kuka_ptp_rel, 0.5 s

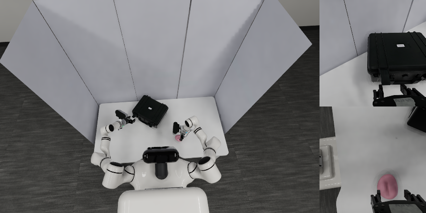R joints 37 105 -109 -64 45 80 -55, 352 -190 83, 4 11 -99, 99 -14 2, 61. L joints -29 -99 91 60 -65 -49 44, 503 229 154, 56 -38 -73, -54 -84 2, 47. Camera -132 10 1512, 48 -2 -88, -5 -100 0

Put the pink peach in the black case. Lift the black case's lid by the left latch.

R: PTP_REL {A1 0.19, A2 0.12, A3 -0.40, A4 0.92, A5 -0.02, A6 -0.74, A7 -1.92}
L: PTP_REL {A1 -0.48, A2 0.12, A3 -0.60, A4 -1.83, A5 -1.42, A6 0.72, A7 2.52}
L: GRIP(47.2)
